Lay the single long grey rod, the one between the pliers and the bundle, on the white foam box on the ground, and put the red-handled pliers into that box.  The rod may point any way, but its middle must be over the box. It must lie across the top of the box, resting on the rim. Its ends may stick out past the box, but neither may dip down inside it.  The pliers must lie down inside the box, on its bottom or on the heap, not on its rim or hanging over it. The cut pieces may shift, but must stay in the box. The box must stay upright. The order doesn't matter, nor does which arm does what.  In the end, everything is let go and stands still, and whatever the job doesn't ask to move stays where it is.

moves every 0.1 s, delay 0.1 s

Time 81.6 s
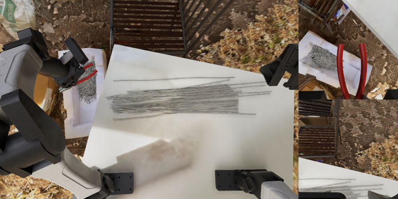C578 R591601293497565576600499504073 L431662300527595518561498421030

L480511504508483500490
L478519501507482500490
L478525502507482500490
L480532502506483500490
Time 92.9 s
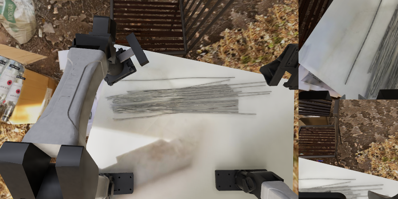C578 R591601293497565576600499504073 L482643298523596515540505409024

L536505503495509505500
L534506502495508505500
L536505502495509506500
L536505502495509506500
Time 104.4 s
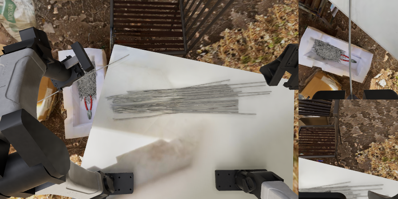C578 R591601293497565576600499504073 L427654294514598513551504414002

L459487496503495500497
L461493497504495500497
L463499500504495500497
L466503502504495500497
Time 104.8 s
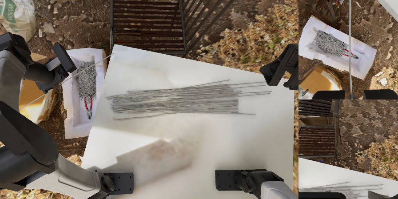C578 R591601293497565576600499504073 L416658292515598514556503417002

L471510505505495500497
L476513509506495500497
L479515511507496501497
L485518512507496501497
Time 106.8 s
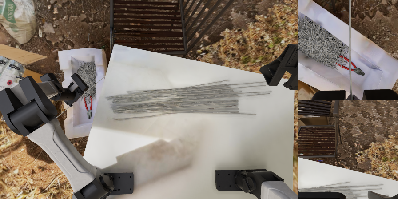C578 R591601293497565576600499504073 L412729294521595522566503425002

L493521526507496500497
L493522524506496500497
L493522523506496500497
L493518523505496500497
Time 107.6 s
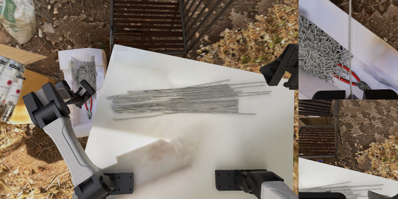C578 R591601293497565576600499504073 L414754296522594526568505426002

L489496520503497501497
L490493520503498501497
L491491518503498500497
L491491518503498500497
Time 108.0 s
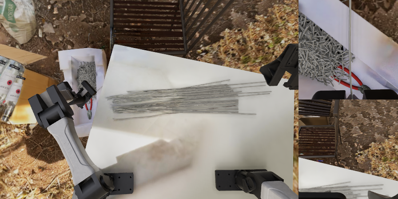C578 R591601293497565576600499504073 L414758297521594527568506427002

L491491517502498500497
L491491517
L491490516
L491490516502498501497
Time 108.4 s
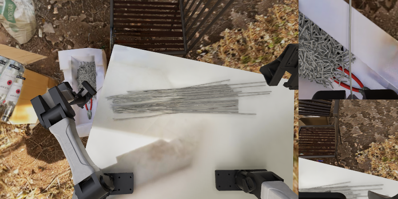C578 R591601293497565576600499504073 L414760297522594526568504427002

L491490516503498501497
L491490516504498502497
L491490516504498502497
L491490516504498502497
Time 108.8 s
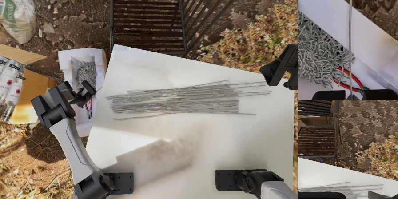C578 R591601293497565576600499504073 L414760297522594526568504427002

L491490516504498502497
L491490515504498502497
L492490514503499502497
L495491510
L498492505
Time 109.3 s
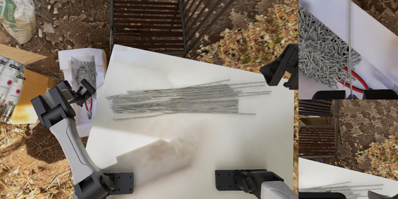C578 R591601293497565576600499504073 L412759301520593530569508428002

L500494500
L501495498
L500495498
L500495499
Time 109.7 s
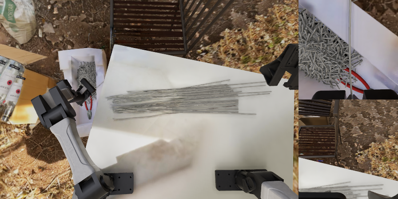C578 R591601293497565576600499504073 L412759300520594529569507428002

L499495500
L498495502
L497495503
L497495504
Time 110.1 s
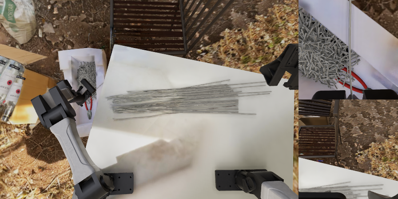C578 R591601293497565576600499504073 L412758300521594528569506428002

L498497502
hold
L501501498
L501503498
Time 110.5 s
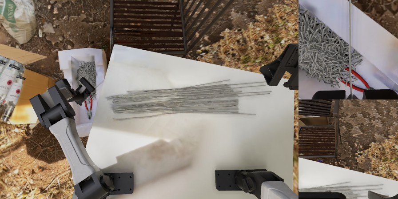C578 R591601293497565576600499504073 L412757301521594528569507428002

L500502499
hold
hold
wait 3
L500501500501500500527
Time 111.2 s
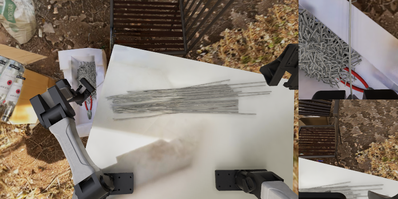C578 R591601293497565576600499504073 L412757301520594528569507428004

L500501500500500500527
L501501500500500500523
L501502499
L501502499
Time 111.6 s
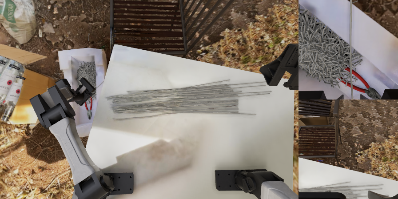C578 R591601293497565576600499504073 L412757301520594529569507428030

L501501499
L501501499
hold
L500501499
L500495502500500499530
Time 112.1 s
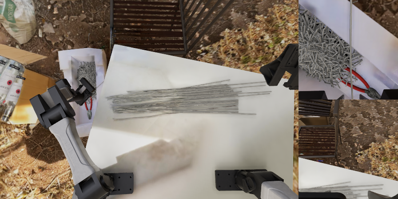C578 R591601293497565576600499504073 L412757301520594529569507428029

L501489506500500499530
L501476510500500499519
L500464514
L499447515
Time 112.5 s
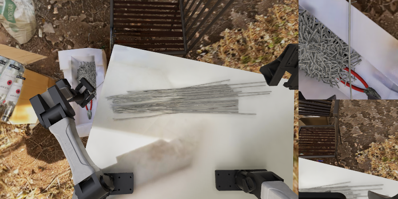C578 R591601293497565576600499504073 L413755301521594527569505428061

L497437515
L497434507
L498438499
L501460495
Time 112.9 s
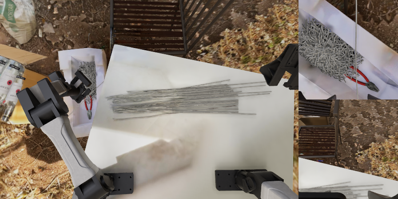C578 R591601293497565576600499504073 L411735305520593530568508427061

L503480494
L504496495
L506501492497500498500
L505501493
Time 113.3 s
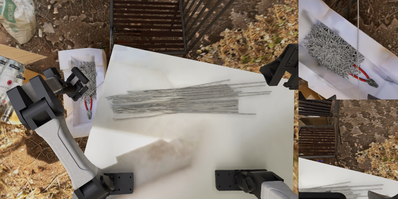C578 R591601293497565576600499504073 L411730306520593530568509427061

L505500494
L504500495
L503500497
hold
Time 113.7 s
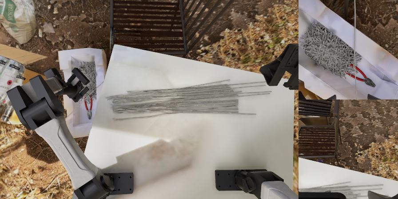C578 R591601293497565576600499504073 L412731304521594528568506427061

L499498501
L499498502
L499498502
L499498502
L498498502
L498498502
L499498502
L499498503
L499498502
L498498502
L498498502
L499499502
hold
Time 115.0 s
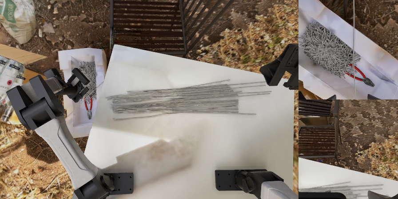C578 R591601293497565576600499504073 L412730304521594528568506427061

hold
hold
hold
hold
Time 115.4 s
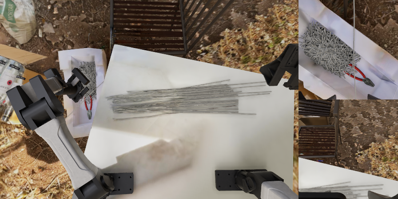C578 R591601293497565576600499504073 L412730304521594528568506427061

hold
hold
hold
hold
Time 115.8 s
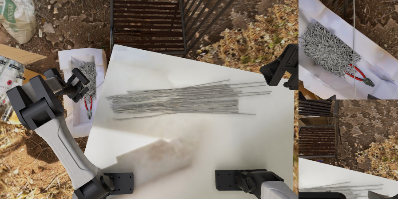C578 R591601293497565576600499504073 L412730304521594528568506427061

done
